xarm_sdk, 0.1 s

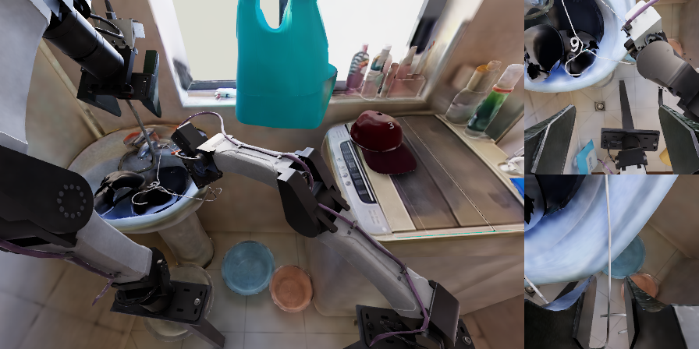R 342 268 502, 49 43 -76, 68 -73 2, 30. L 273 330 801, 54 4 -84, 4 -100 -2, 87. Camera -107 5 1034, 68 11 -73, 13 -99 -3
right.set_servo_cartesian([342.1, 267.7, 501.6, 178.3, -40.4, 43.9])
right.set_gripper_position(288)
left.set_servo_cartesian([273.3, 330.3, 801.4, -178.8, -33.0, 1.7])
left.set_gripper_position(850)

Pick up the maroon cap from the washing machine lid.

right.set_servo_cartesian([341.2, 266.5, 512.4, 177.8, -40.0, 44.6])
right.set_gripper_position(291)
left.set_servo_cartesian([273.1, 330.2, 801.3, -178.8, -33.1, 1.7])
